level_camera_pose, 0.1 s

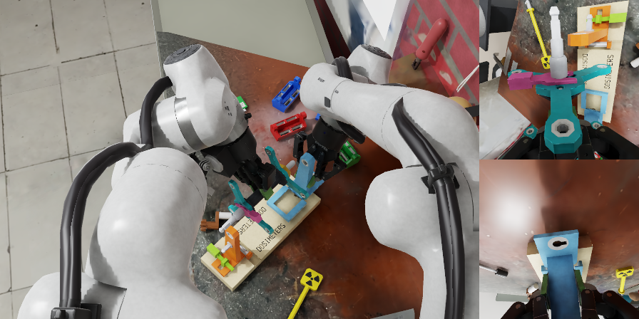R 153 1136 632, -35 87 -36, 72 0 -70, 35. L 47 990 520, 41 86 -29, -66 50 55, 22. Camera 1208, 0 86 51, 100 0 0
R538784408465587464572500430035 L512747380541586471434550555022

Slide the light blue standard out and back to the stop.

R540784409466587464572499430000 L512747380541586471434550555000
